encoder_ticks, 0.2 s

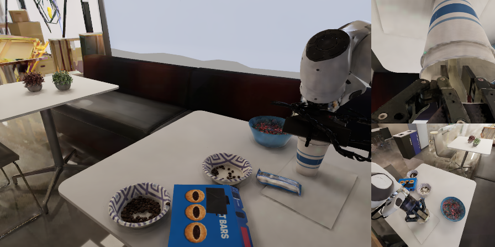R joints -31 10 12 -150 -82 142 145, 377 -221 127, 0 -62 -79, 100 0 0, 24. Camera 324 506 445, 53 -74 -41, -81 -58 -1
1699,2159,2180,346,1115,3668,3703,24

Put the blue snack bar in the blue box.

1701,2124,2194,331,1154,3663,3674,24
